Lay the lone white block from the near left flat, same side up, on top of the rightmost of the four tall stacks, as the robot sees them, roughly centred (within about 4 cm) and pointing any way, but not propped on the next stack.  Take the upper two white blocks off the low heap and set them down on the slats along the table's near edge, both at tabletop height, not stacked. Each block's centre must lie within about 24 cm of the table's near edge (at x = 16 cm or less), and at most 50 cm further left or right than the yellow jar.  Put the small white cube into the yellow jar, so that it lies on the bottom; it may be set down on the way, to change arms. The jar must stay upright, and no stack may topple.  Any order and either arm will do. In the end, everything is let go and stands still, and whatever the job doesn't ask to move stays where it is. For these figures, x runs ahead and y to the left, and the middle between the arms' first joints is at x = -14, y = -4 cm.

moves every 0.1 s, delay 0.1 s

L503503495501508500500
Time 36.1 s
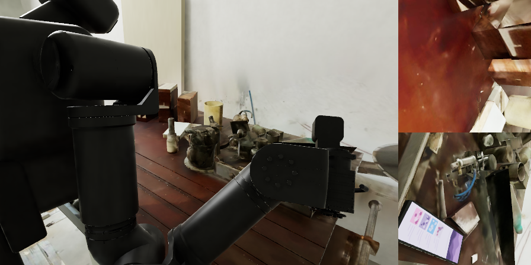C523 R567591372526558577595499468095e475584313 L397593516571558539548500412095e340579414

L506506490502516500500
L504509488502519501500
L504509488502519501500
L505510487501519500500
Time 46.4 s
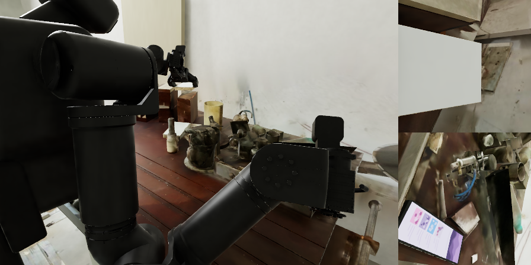C523 R567591372526558577595499468095e475584313 L481571563510564576599500487092e401535475

L511528513500486501490
L505521507500493501490
L500513502
L498506502500499500514
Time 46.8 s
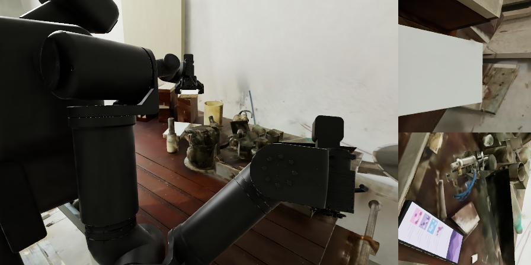C523 R567591372526558577595499468095e475584313 L486580567498564577600500502092e417531468

L499504500
hold
hold
hold
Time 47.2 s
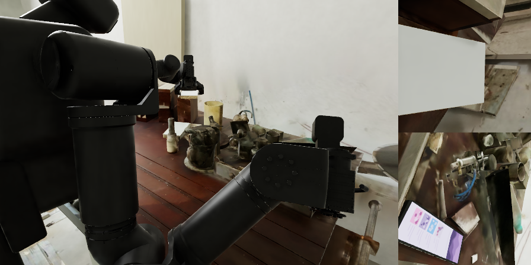C523 R567591372526558577595499468095e475584313 L485581567498564577600500503093e418531468

L499492500
L500483500
L501475494
L501473487
L502476482
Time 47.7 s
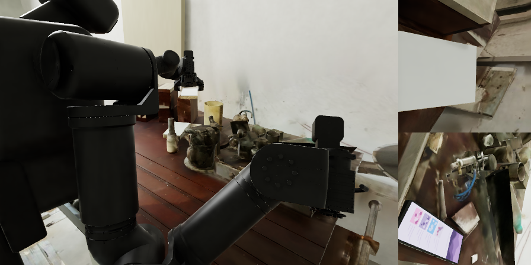C523 R567591372526558577595499468095e475584313 L485574565497564577600501504094e416531469

L502480480
L502488488
L501497497
L498503500
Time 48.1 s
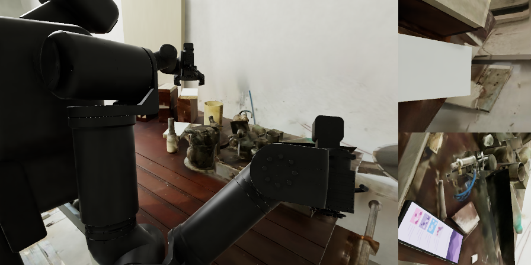C523 R567591372526558577595499468095e475584313 L486567560498564577600500503094e412532471

L498502500
L499502500
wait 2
L500502498e498501501
L502504495498502500500e496500502
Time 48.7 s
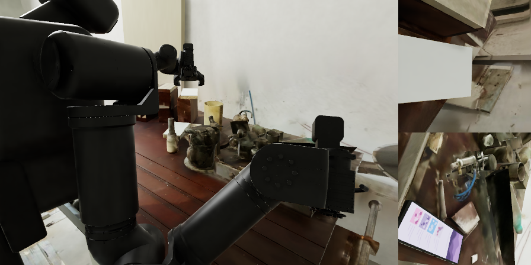C523 R567591372526558577595499468095e475584313 L486568559498564577600500503094e412532471

L505506491497505500500e492499504
L507509485495507499500e489498506
L508513480493508500500e486497507
L506518475491509501500e485495508
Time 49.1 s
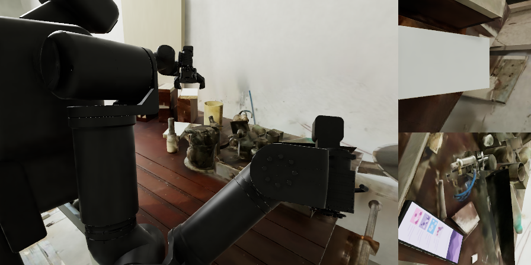C523 R567591372526558577595499468095e475584313 L488572554504570571600499496094e408532473

L501524470489509501500e482495509
L495530465488509502500e479496509
L489535461486508504500e479496509
L484538457484507505500e480495508
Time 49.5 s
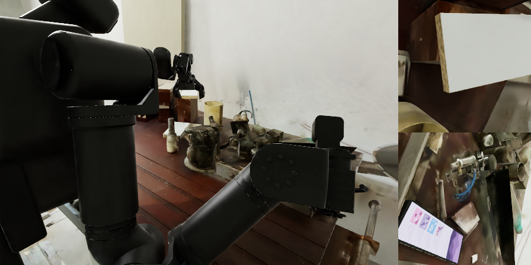C523 R567591372526558577595499468095e475584313 L488584539511583555599498483094e401531476

L478537458484506505500e479495507
L474535460485505505500e480496506
L474531462486503505500e482496505
L476525467487502505500e486496504
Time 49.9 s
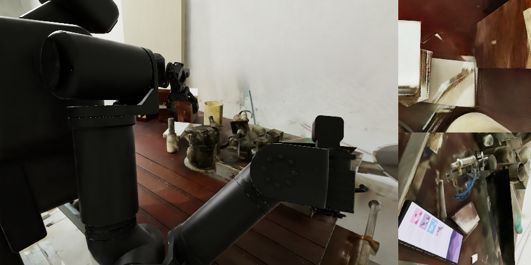C523 R567591372526558577595499468095e475584313 L479600521509594532597499476094e393530479

L481518476490501504500e490497502
L488510487495500502500e494498501
L495503495e497499501
hold
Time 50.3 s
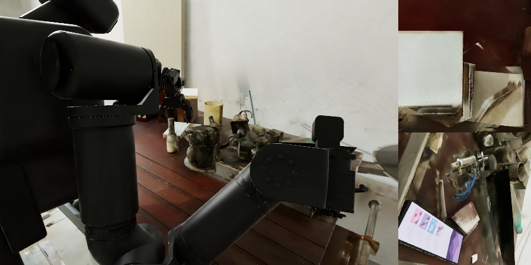C523 R567591372526558577595499468095e475584313 L473606512505598520597500475094e389529480

hold
hold
hold
hold
hold
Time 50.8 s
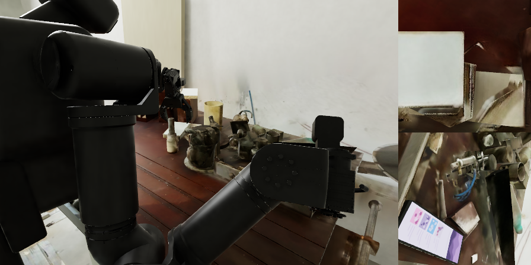C523 R567591372526558577595499468095e475584313 L473606512505598520597500475094e389529480

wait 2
L500505500
L500510500
L500514499500499501500
L499516498
L500515498e503499500
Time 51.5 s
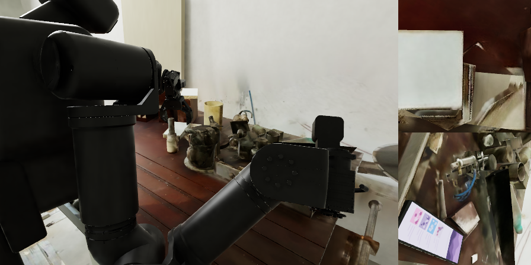C523 R567591372526558577595499468095e475584313 L473609512505598521597500476094e389530480

L499515498499499500500e502497500
L499508500500499500476
L500502501500499500476
L501500500500500500480
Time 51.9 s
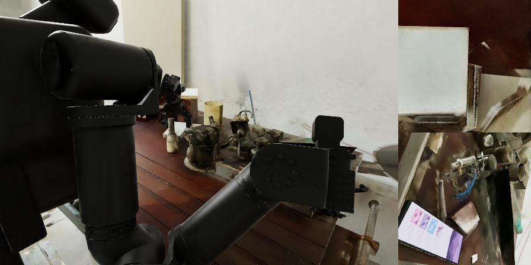C523 R567591372526558577595499468095e475584313 L473614512505598520597500477091e390529480

L501500500500500500485
L501500500500500500485
L501500500500500500485
L500492500
L500483500
L502471500
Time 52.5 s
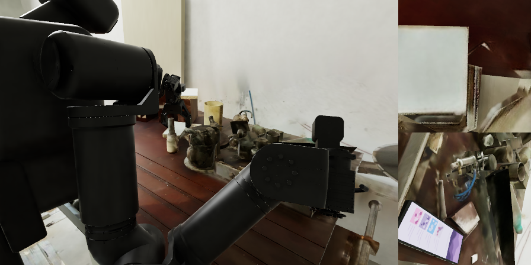C523 R567591372526558577595499468095e475584313 L472613512504598520597501477086e390529480

L503464501
L504475501
L503489502e499490502
L501498500e500493501
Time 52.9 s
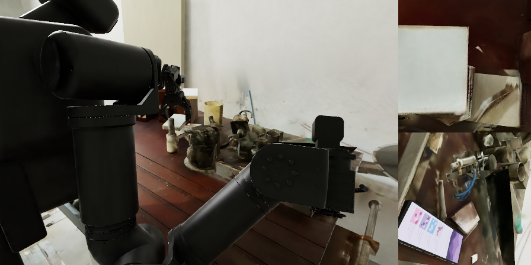C523 R567591372526558577595499468095e475584313 L473603512504598520597500477086e389525481

L500498501
hold
hold
hold
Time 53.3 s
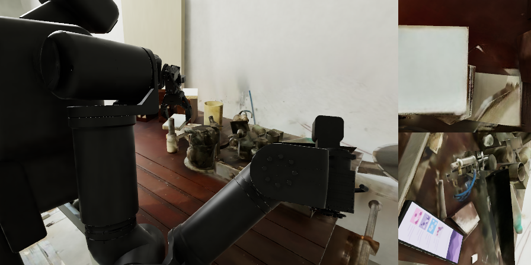C523 R567591372526558577595499468095e475584313 L473603512504598521597501477086e389524481

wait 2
L486501501
L471503501
L462506503
L463508500
L463508499
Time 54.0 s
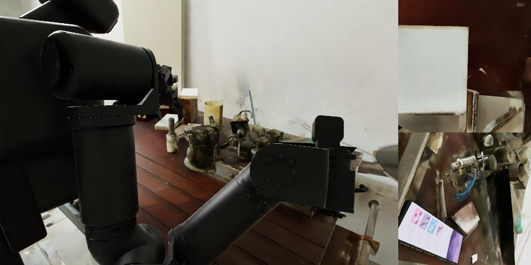C523 R567591372526558577595499468095e475584313 L464603512505598521597500477086e380523482

L462508500500499501490e467493499
L462509500e467492497
L462506500
L462506500
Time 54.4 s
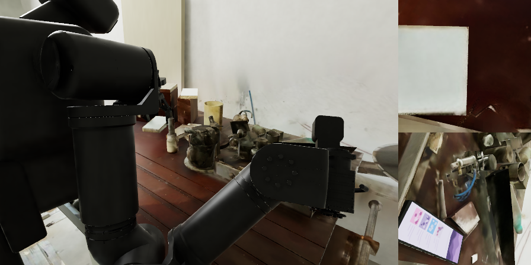C523 R567591372526558577595499468095e475584313 L448606512504598521598500478086e365522481

L462507498
L462508496500499501490
L462509495
L462509494
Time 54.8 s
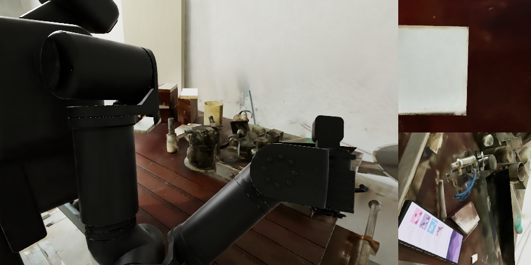C523 R567591372526558577595499468095e475584313 L433607512504598521598500479086e352521478

L461509493
L462509491
L463509490499499500490
L463508489
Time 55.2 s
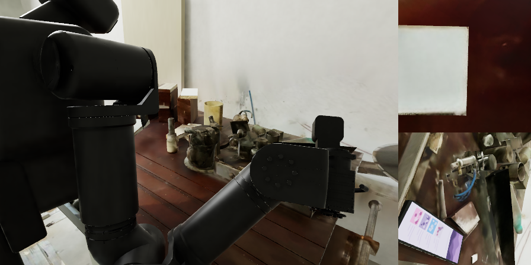C523 R567591372526558577595499468095e475584313 L419610510505598522598500480086e340520472

L462508489
L463509487
L463509486
L463509484
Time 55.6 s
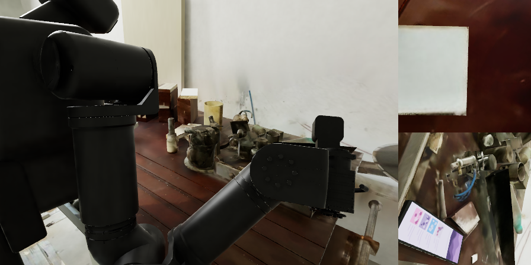C523 R567591372526558577595499468095e475584313 L405612507505598522598499480086e329518465

L464508484
L464508483499499501490
L464508484
L463509484
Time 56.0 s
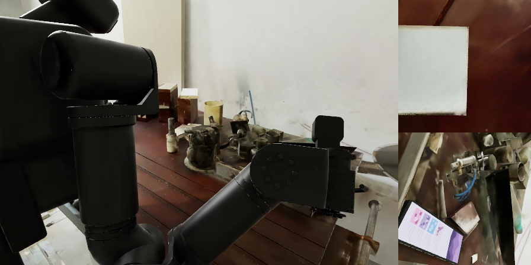C523 R567591372526558577595499468095e475584313 L391614502505597522598499481086e319516456

L463509483
L467513484
L471518486499499501490
L482519490
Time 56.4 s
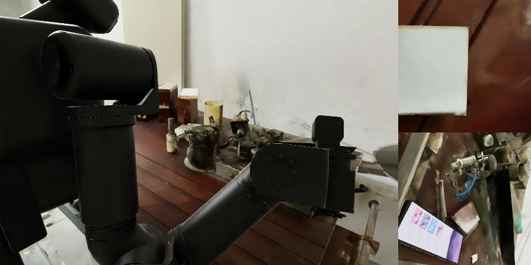C523 R567591372526558577595499468095e475584313 L380617498505597522598499481086e313513447

L492517493
L498511497499500501514
L498506497499500501509
L498503498499500501508
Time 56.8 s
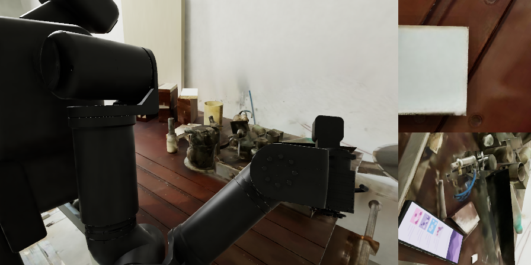C523 R567591372526558577595499468095e475584313 L376622495504598521598500482088e312513446

L497502498499500501505
L498502498
L498502498
L498502498
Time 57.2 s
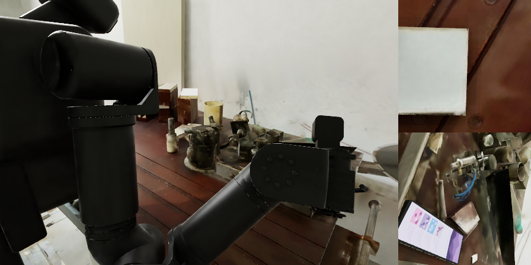C523 R567591372526558577595499468095e475584313 L376622495504598521598500482094e312513446

L499502499
L499491499
L500481499
L502471503
L503467504
L502478504
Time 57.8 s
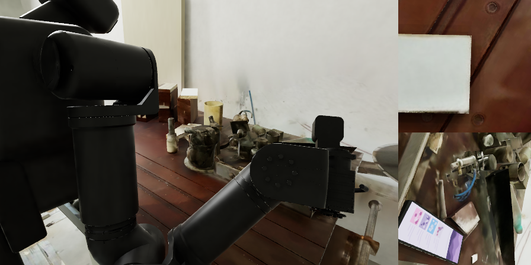C523 R567591372526558577595499468095e475584313 L375615494502598519598501482094e311512444

L502491504
L501498501
L502498501
L502498501
hold
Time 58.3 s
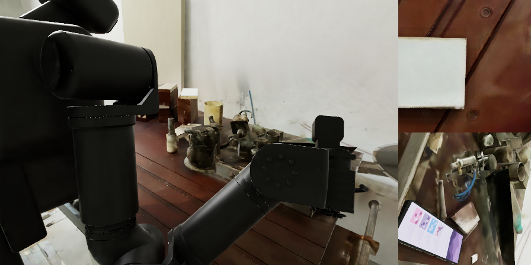C523 R567591372526558577595499468095e475584313 L375612495503598520598501482094e310512443

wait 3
L501500502e500500501
L504501509501501500500e504502507
L509501519502503501500e510504517
L515501529502504502500e516506527
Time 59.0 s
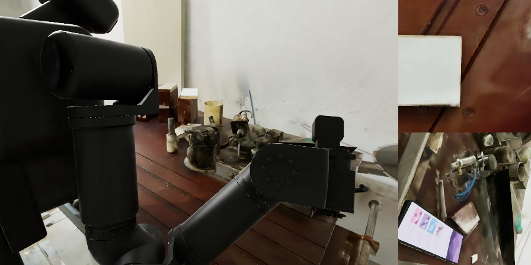C523 R567591372526558577595499468095e475584313 L376612496503598521598501481094e311512444

L522501536502505503500e523508534
L530502540503506503500e530510539
L540501542503507503500e537511541
L548500542503507502500e544513542
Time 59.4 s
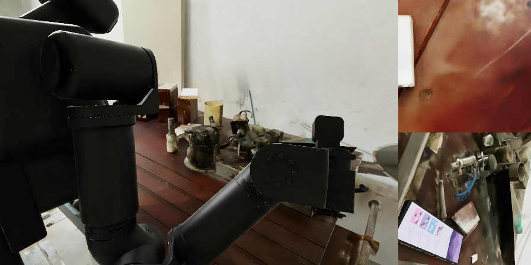C523 R567591372526558577595499468095e475584313 L387612512501597525596505473094e322516458

L558499540502507501500e551514540
L565498536502507501500e557514538
L574495531502507500500e563514533
L578495522501507499500e565513527
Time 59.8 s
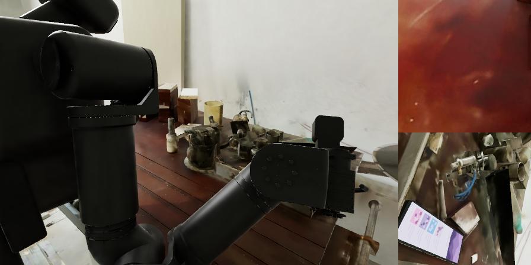C523 R567591372526558577595499468095e475584313 L407611525502596527593508465094e339520472

L581496513500507498500e567512520
L580497503499507498500e568512514
L578497495498506498500e567511507
L573499486497505499500e564510501
